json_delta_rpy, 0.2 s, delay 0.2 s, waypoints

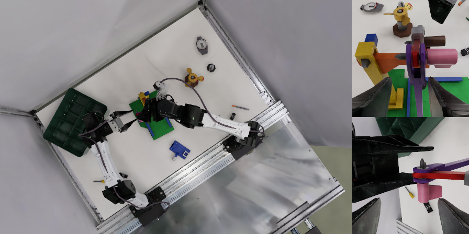R 359 44 319, 62 57 -53, -9 -62 -78, 63. L 393 88 259, -10 -99 -10, -99 11 -5, 38. Camera 205 -15 1425, 6 -4 -100, -56 -83 0

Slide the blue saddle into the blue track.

{"right": {"position": {"x": -19.0, "y": -10.7, "z": 0.5}, "rotation": {"roll": -0.8, "pitch": 1.7, "yaw": 1.8}, "grip": 0.75}, "left": {"position": {"x": -4.3, "y": 8.5, "z": 9.7}, "rotation": {"roll": 0.4, "pitch": 3.1, "yaw": -0.8}, "grip": 0.45}}
